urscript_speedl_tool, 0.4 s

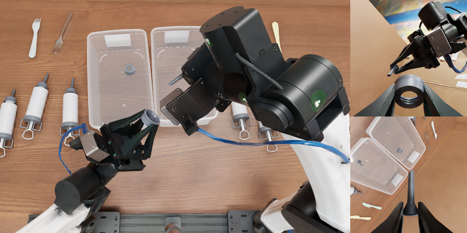R 48 478 248, -40 76 51, -64 -63 44, 19. L -28 518 165, 61 -64 47, 43 -23 -87, 32. Camera 892, 4 95 32, 100 -4 0

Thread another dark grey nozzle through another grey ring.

speedl(in_tool([0.060, 0.013, -0.023, -0.09, 0.05, -0.33]), a=5) # right
rq_move(223) # right
speedl(in_tool([0.000, 0.000, 0.000, 0.00, 0.00, 0.00]), a=5) # left
rq_move(189) # left
